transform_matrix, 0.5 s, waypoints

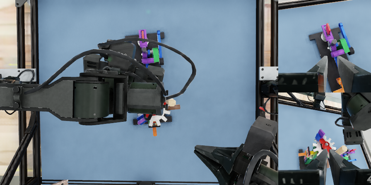R -112 -103 371, 29 74 -61, 94 -11 32, 3. L 76 40 218, 51 -18 -84, -22 -97 7, 14. Camera 4 2 697, -2 3 -100, 0 -100 -3
right matrix: -0.170 0.942 0.290 -0.112 0.669 -0.106 0.736 -0.103 0.724 0.319 -0.612 0.371; gripper: 0.003
left matrix: 0.832 -0.221 0.508 0.076 -0.151 -0.973 -0.176 0.040 0.533 0.070 -0.843 0.218; gripper: 0.014

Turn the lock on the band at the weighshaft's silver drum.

right matrix: -0.169 0.942 0.290 -0.112 0.668 -0.106 0.736 -0.103 0.724 0.318 -0.611 0.371
left matrix: 0.862 -0.050 0.504 0.163 -0.044 -0.999 -0.024 0.009 0.504 -0.002 -0.863 0.138
